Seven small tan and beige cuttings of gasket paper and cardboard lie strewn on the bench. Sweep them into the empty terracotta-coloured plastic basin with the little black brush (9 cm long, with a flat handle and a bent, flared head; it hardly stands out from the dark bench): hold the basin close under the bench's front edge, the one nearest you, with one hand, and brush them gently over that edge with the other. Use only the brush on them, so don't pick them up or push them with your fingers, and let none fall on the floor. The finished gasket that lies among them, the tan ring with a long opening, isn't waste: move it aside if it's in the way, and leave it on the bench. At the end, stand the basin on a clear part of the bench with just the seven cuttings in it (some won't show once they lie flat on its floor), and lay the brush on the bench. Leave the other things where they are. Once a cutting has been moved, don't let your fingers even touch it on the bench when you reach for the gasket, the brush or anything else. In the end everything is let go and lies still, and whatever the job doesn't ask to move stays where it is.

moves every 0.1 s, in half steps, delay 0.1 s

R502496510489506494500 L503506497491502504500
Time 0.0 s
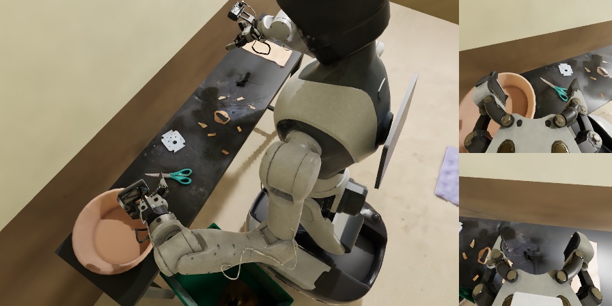C562 R498702491426558535543500590121e604712472 L427694328444520580582501557121e531719291

R506490519477512488500 L507510491483502507500
R504478531465518484490e484400591 L510514487476502510491e519482464
R505472537457522481490e506346617 L511516485474502511491e523478458
R519470566465526474488 L515522485470504511488
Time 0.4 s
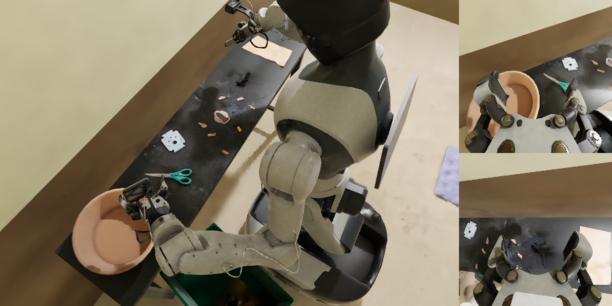C562 R498702491435572525551517584115e600702481 L429696326443526578582512555116e533717287

R519472561463526474493 L515522483466506512493
R521486545460526473490e498382542 L513518475464506513490e544432410
R525496539460528473493e499394529 L515524470463508511493
R528510530464526476490 L515528463463508509490
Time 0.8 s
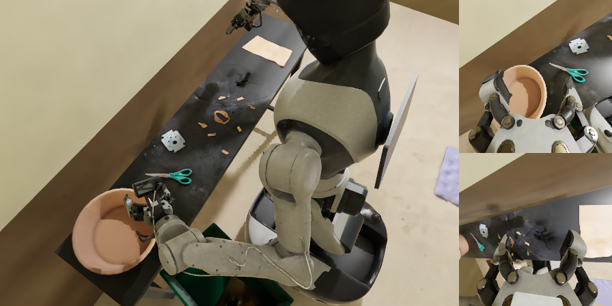C562 R503700498455589509569528567102e600677494 L431699322443538573582533547103e540709275

R528518521465522478493 L513526460463508509494
R525526509470518480492 L512524456464508508491
R525528507475518482500 L509522450464510508493
R522528501480518484494 L506520443464512508490e519410453
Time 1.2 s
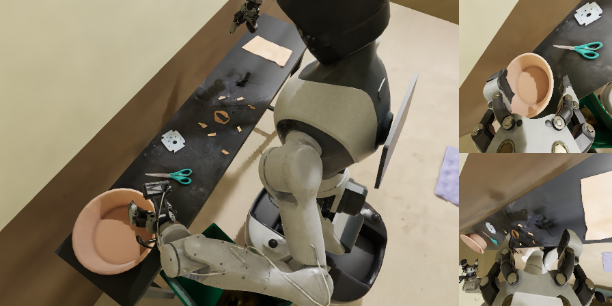C562 R508705499469595490581532550091e600665496 L433704313443551565581549532093e546693262

R523528503482518484500e510406498 L507522439464512508494e514416461
R530534500479524481493e504408494 L505524435464512507491
R533544501475528478495e495426493 L503522436467514503494
R529548496478528479493 L499522442470518502490e487432475
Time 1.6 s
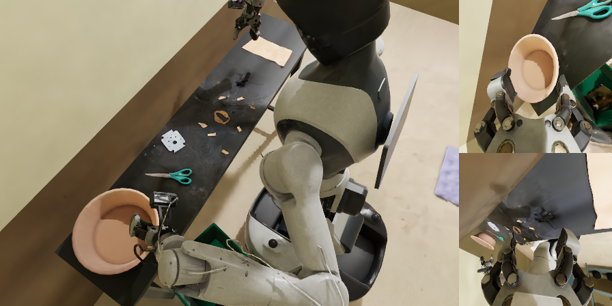C562 R513712496478595476589529534084e601651496 L434708301446562556579560510082e548679256

R525546492481528482495 L499528442471522497493
R521546487484528483493 L498534449475524491491
R518546486486528482495 L494532455478526490494e451428482
R514544481490530482494 L493534462482528488491e439436484
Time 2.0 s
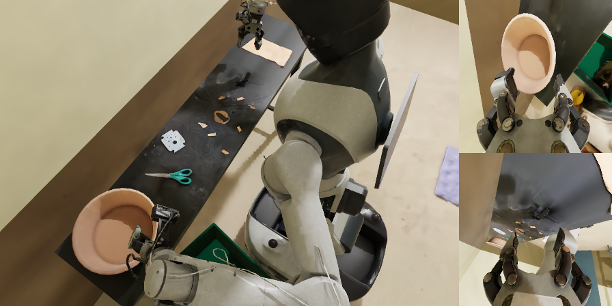C562 R517721492483592465597521510075e598642495 L434713291456573552580558486071e542666251

R509544481494532485500 L495538463484528483494
R508544477496532484494 L492536471487528479493
R508544473494532485495e481484495 L490536476489528479495
R509544470496532484494 L490532481490526482494e425494508
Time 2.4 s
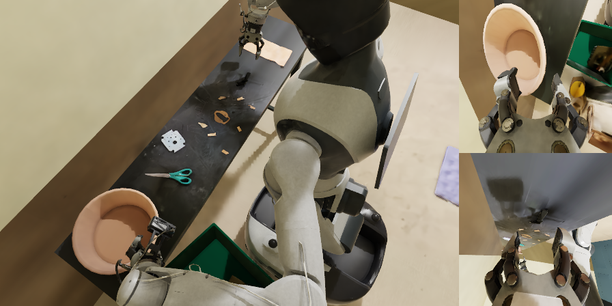C562 R517728488484592464598512487069e595638494 L433720285474582552581547466064e530656249

R508546473496534484500 L492530482491522484500e435508510
R506542474495532487495 L491522489496518486495
R507540475496528486500e460472487 L492520490495516489500
R507524486499514492500e466472486 L496514491497508493500
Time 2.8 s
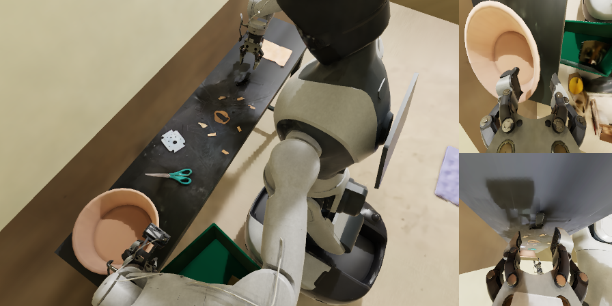C562 R517737481483592464592501460062e591636493 L432726282494586550578535449057e516654251

R508508499 L498506496
Le502510499
Le502510499
hold
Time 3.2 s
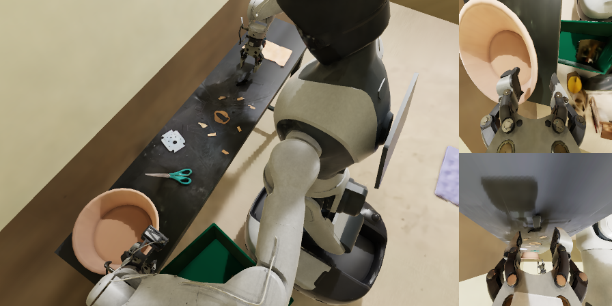C562 R518739480484592464590499457061e587633491 L431727281497587549578532446056e513654252

hold
hold
hold
R500502500 L499504503
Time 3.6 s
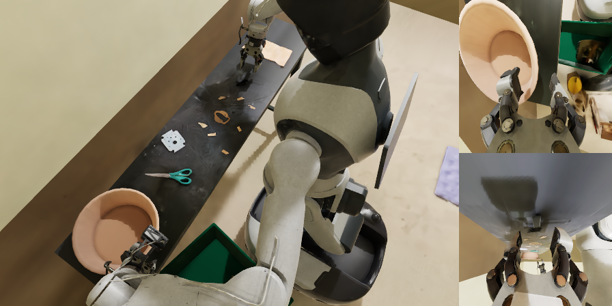C562 R518739480484592464590499457061e587633491 L431727281497587549578533447056e513655252

R500506500 L500510504
R500508500 L499512507
R500506500e479486491 L499506507e502522499
R500506500500500500492e476482489 L499506507e503524501
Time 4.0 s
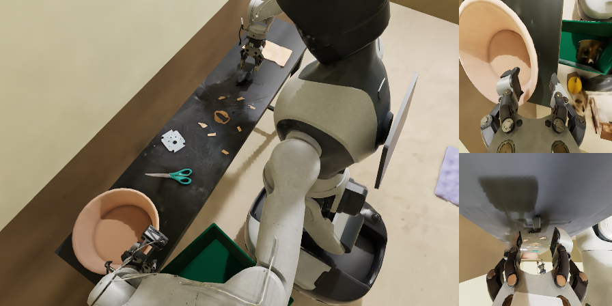C562 R518740480484592464590499457061e586633491 L431729282497587549578532447056e512655252

R502506504502498499492 L496506510
R502506504500498500495 L497510508
R501506502 L500508506
R500506500500500500495e481490491 L499508507
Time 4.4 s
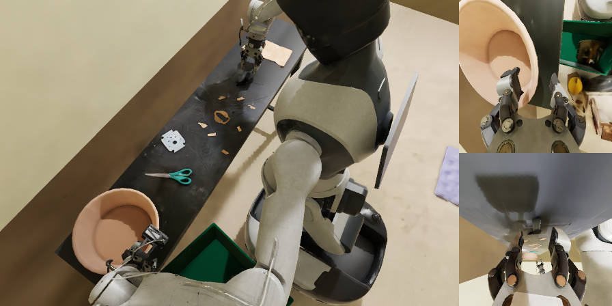C562 R518741480484592464591499458053e583631490 L431731283497587549578532447056e512658252

R500506500500500500495e476486490 L499508507
R502506504 L497510508
R499504503 L498506505
R501506502 L498506505
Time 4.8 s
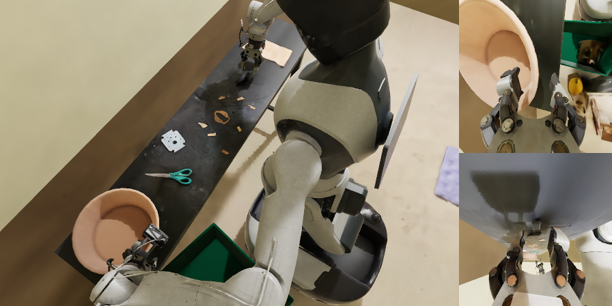C562 R518742480484592464591499458049e580629489 L431732284497587549578532447056e512658253

R500508500 L499510507
R501508502e479494491 L497512508
R500506500e478490490 L499506507
R503506503501498497492 L498506505498500501495
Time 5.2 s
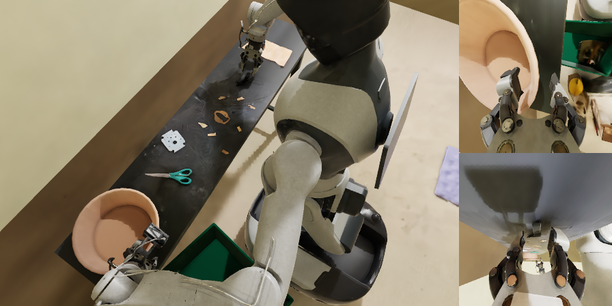C562 R518743480484592464591499458049e579629488 L430734284497587549578532447056e511659253

R501506502500500500492 L499510507498500501495
R501508502500500500495 L499512509
R502506499 L500506506
R500506500500500500495e484496494 L499506507
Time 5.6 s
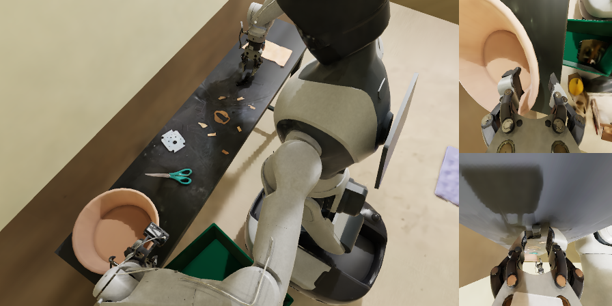C562 R518744481485592464591499459041e577629488 L430736285497587548578532447051e511659253

R500506500500500500495e482494493 L497510508
R503508501 L497512508
R501506502 L498506505
R501506502
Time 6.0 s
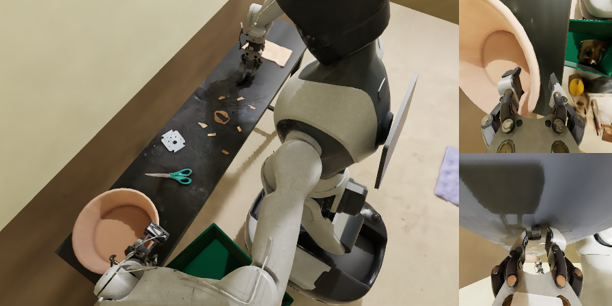C562 R518745480485592464591499459037e575628487 L430738286497587548578532447051e510659253

R500508500
R500510500
R500510500e485500495
R500508500e484500494
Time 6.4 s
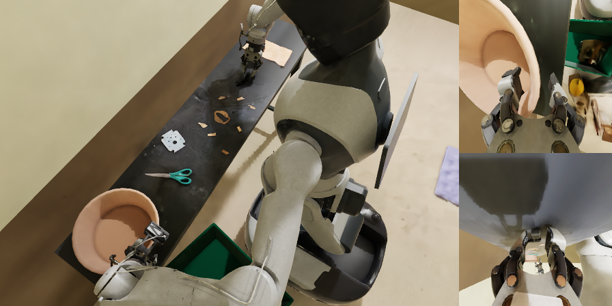C562 R519747481485592464591499459037e575629487 L430738286497587548578532447051e510659253

R503510501
R500510500
R500510500
R500500500
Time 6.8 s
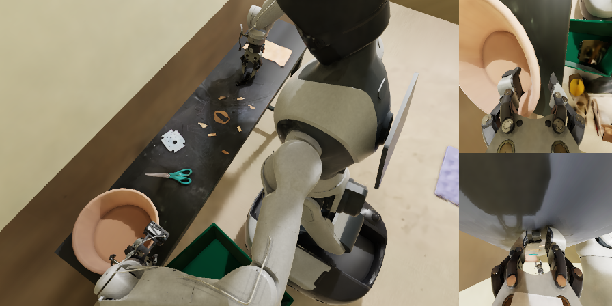C562 R518748481484592464591499459037e573629486 L429738286497587548578532447051e510659253

hold
R500498500
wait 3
R502500499500500500464 L500500500500500500460
R500500500500500500464 L500500500500500500460
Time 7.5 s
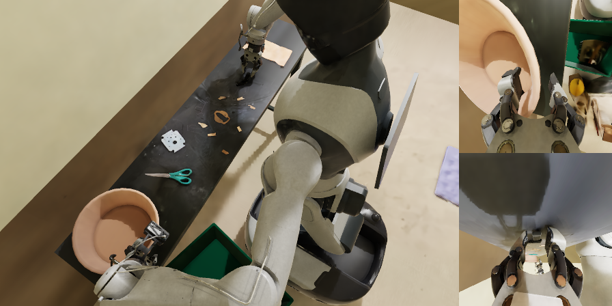C562 R518747481485592464591499459030e572629486 L430738286497587548578532447045e510659253

R500500500500500500478 L500500500500500500462
R501500502500500500485 L500500500500500500481
R500500500500500500485 L499500498500500500486
R500500500500500500485 L499500498500500500486
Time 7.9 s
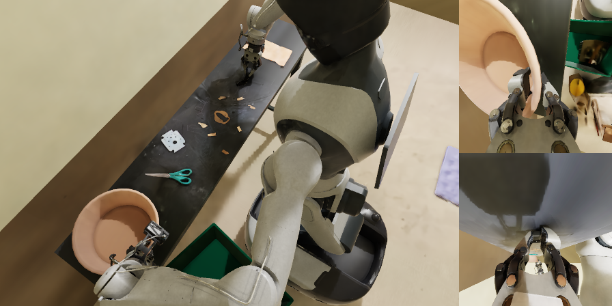C562 R518747481485592464591499459016e573628486 L429737287497587549578532447015e510659253

L500500500500500500486
R500488500 L500488500
R500476500 L500476500
R498454501 L498452501
R498436501 L498436501
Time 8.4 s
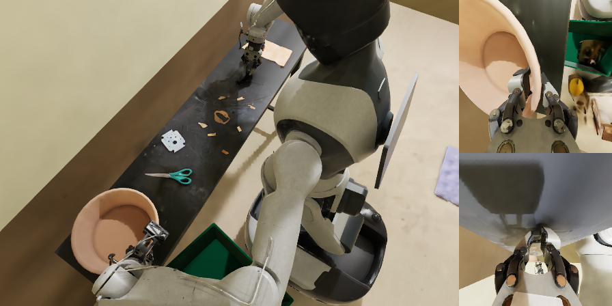C562 R518744481485592464591499459016e574627485 L430734286498588548578532446015e510659253

R496456502 L496454502
R496484502 L498484501
hold
hold
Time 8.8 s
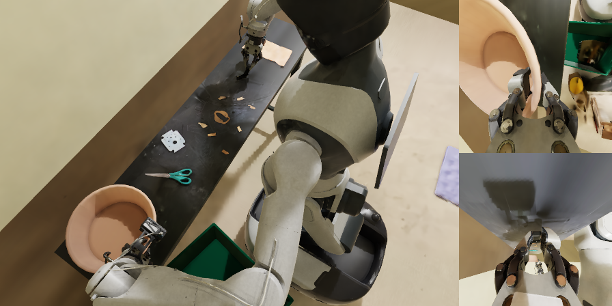C562 R518737481485592464591499459016e576622484 L429728287497587548578532446015e512658252

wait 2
R492498497503492503490 L528498488
R482496493508484508490 L558498478
R470494486510478509490 L585500464500502500490
R470492485512474508490 L597500461
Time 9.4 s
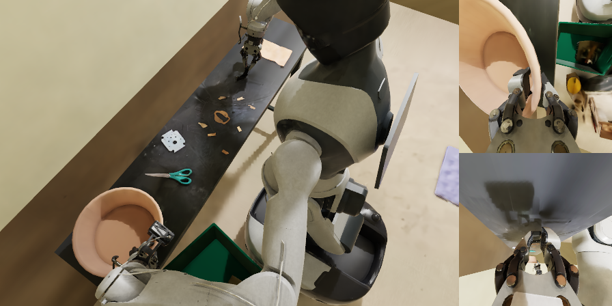C562 R516737480485593467594503465016e576622483 L437728283497587548578532446015e520659251

R464492482513470510490 L602500459500504500490
R462492481514468512490 L603498461
R461494480514468513490 L604498458500502500490
R463494479515466511490 L604500458500502500490
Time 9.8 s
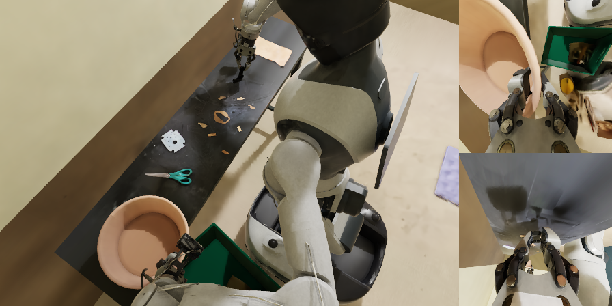C562 R510736479484595473598513487016e572621481 L458728275499587549576533444015e539658250

R463492479515466511490 L604500458500502500490
R459492480514466512490 L604500458499504498490
R463492479514468512490 L606500458
R462494481515468511490 L604502458500502500490e576488531
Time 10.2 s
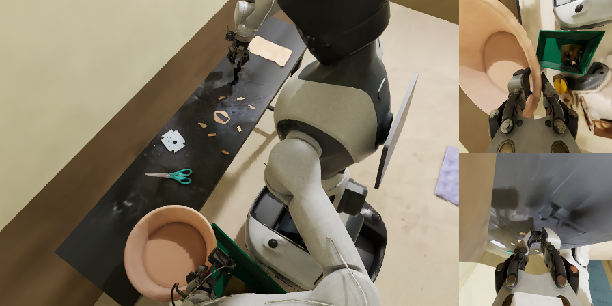C562 R503735476481596480597521512016e568619479 L479728267500587549574532442015e556654253

R466494482515470509490 L600518458502508499490e559494527
R469494483512474508490 L595534458502516499490
R474494485509478507490 L570564464499526498490
R477496486508480508490 L546588470499534498490
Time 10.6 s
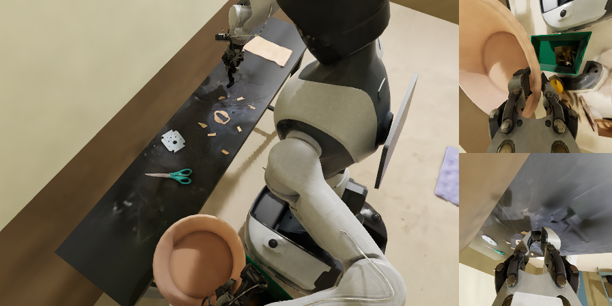C562 R497734474479597486591525533016e565618476 L499733258505587548568533434015e566653258

R485498491504488505490 L523602484501542497490
R496500495 L514608487501542497490e431520470
L507610506504536498490e428516474
L509608516501532497490
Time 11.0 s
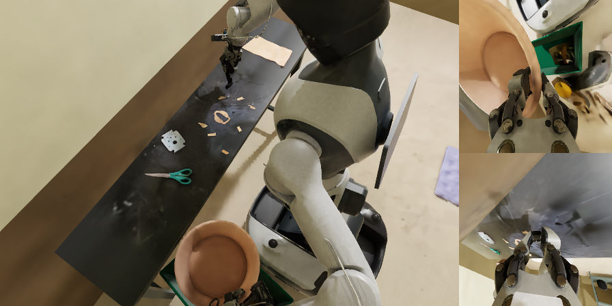C562 R494734473477596487588526540016e563618475 L504753255518588545546533417015e557657254

L504596540501526497490
L494582563502522499490e443518489
L487548588502518499490e452500490
L489520602501514497490
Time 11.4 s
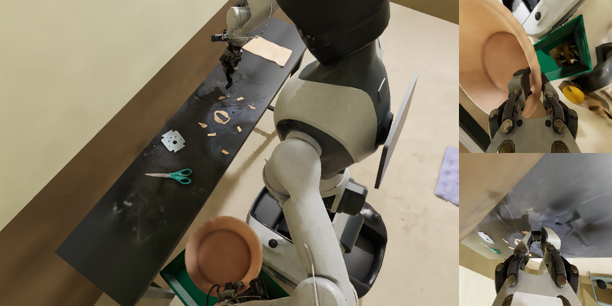C562 R494734473477596487588526540016e563618475 L503771263526588540531532411015e546662251

L487502608502510499490
L482496612502508499490
L479492615503508501490
L479492615503510501490
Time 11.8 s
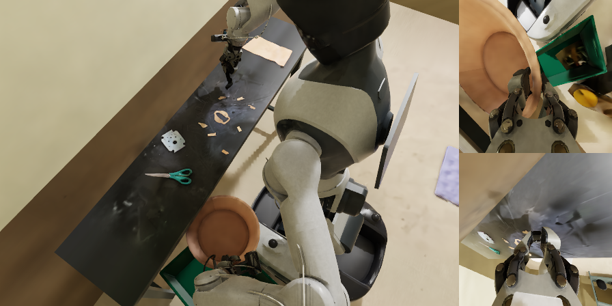C562 R494734473477596487588526540016e563618475 L500772284529588538526531409015e541662250

L481492614502510499490e445506497
L480492617504508500490e432506498
L492492614503508501490
L498492614502508499490
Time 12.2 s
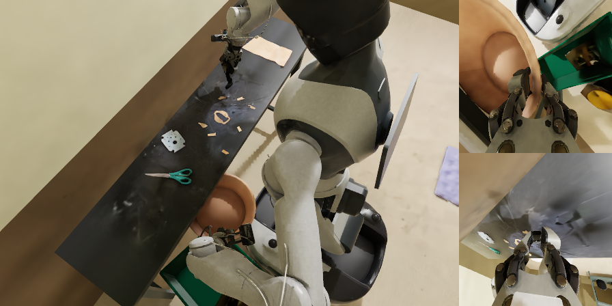C562 R494734473477596487588526540016e563618475 L496771307530588537522532408015e531664250

L508492616504508498490
L515492613503508501490e424512515
L528492608502508499490e425510517
L536494600502508499490
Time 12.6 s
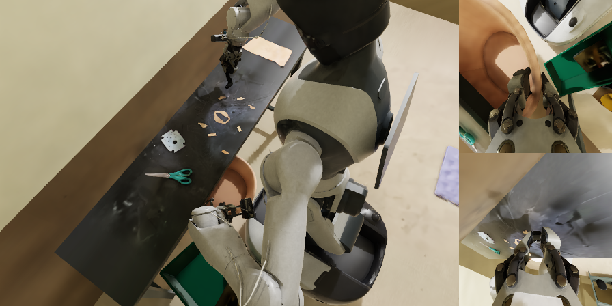C562 R494734473477596487588526540016e563618475 L497770329532587537519532407015e518668252

L539494597502508499490
L540492596502508499490
L539492597504506500490e480570530
L539492598505504502490e487576536
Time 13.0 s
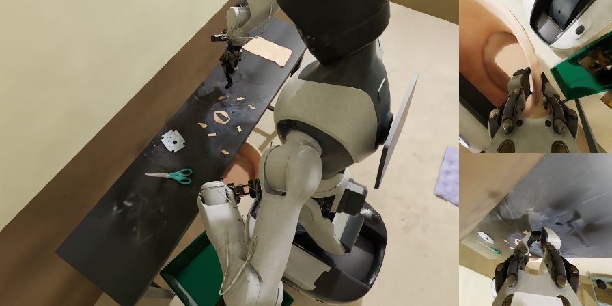C562 R494734473477596487588526540016e563618475 L505770347534588534515531406015e510678257

L543492591
L540490590504504500490
L533492579504504498490
L528496562500506500490
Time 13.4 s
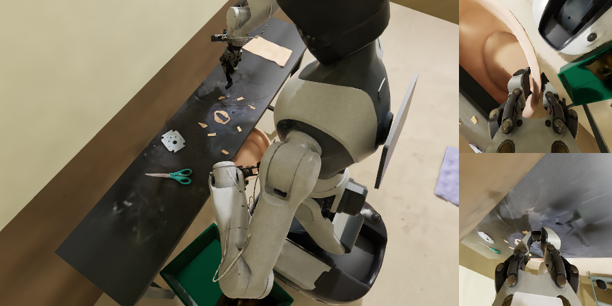C562 R494734473477596487588526540016e563618475 L513769365534587535514532406015e505690266

L528498560501506502490
L530496566501506502490
L536496576500506500490e438526578
L537496582501506502490
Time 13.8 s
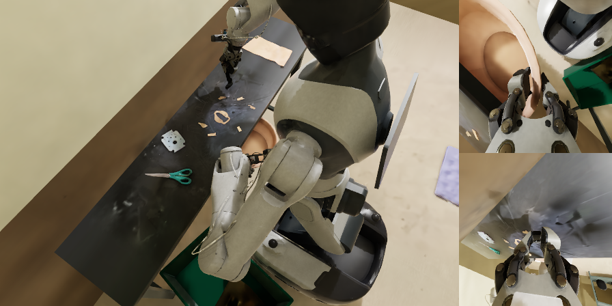C562 R494734473477596487588526540016e563618475 L520768378535587534512532406015e492694278

L541494593503506501490
L548494597502506499490
L540496585502506499490
L532498571e484520585
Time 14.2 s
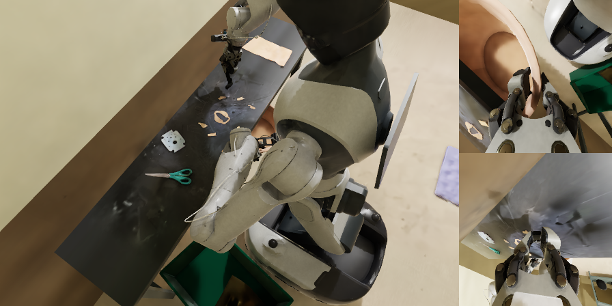C562 R494734473477596487588526540016e563618475 L528767396536587533509532406015e485702296

L516500539e488506549
L505498513
hold
hold
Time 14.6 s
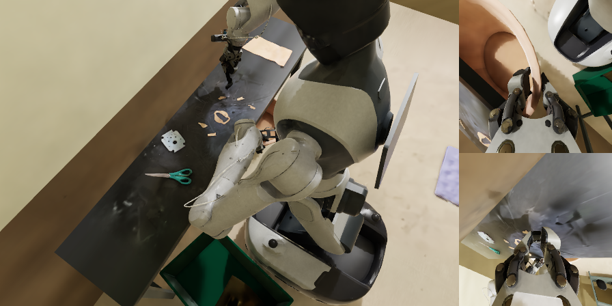C562 R494734473477596487588526540016e563618475 L531767402537587533508532406015e483704305

hold
R511522491
R523544482
R530552479
R526546485
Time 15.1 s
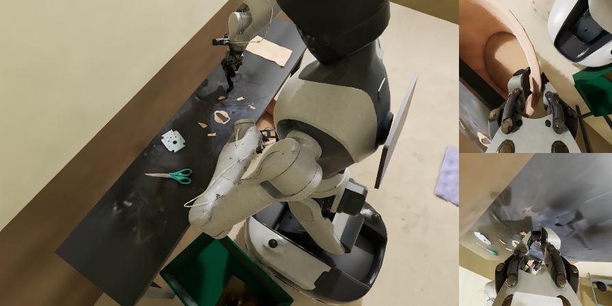C562 R496739471476596487587527541016e563619476 L531767402537587533508532406015e483704305

R525530487
R528514484e514506513
R536504478e526498515
R541502470
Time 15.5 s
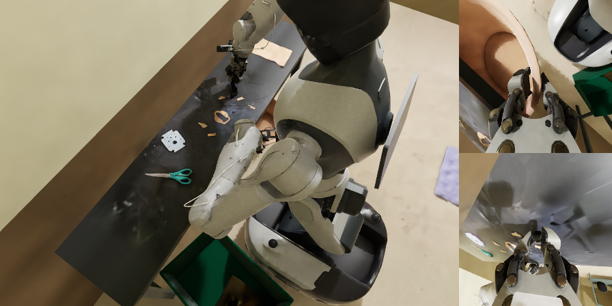C562 R501744468477596487588526540016e564621477 L531767402537587533508532406015e483704305

R548500465
R554498462
R559498460500502500490
R557500461e539494514
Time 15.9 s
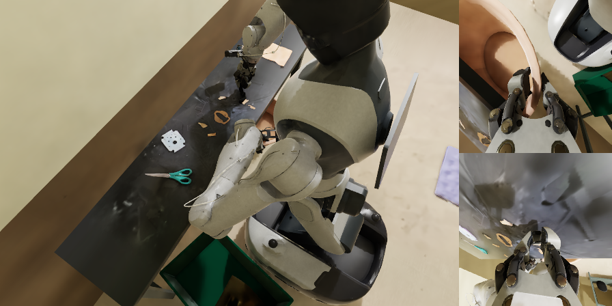C562 R510744461477596487587527540016e569619479 L531767402537587533508532406015e483704305

R559500460e539500516
R556498459
R556498459501502502490
R557500461
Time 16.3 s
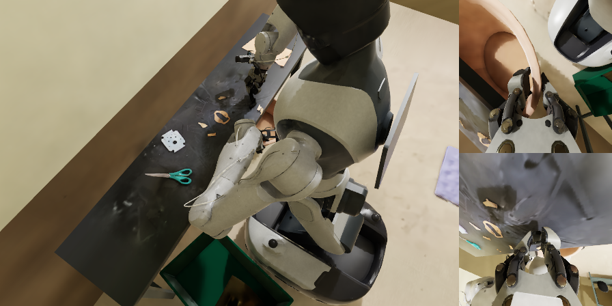C562 R521744453476596488588527540016e575618481 L531767402537587533508533406015e483704305

R554500462
R549500466
R523472484e538488502
R502446499e554476495
